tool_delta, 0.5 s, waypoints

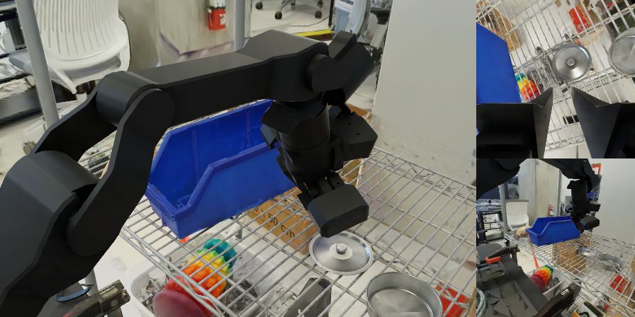R 105 386 504, 21 92 32, 36 24 -90, 24. Camera 509, 0 54 84, 100 0 0

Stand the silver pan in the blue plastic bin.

R523659526486490583501
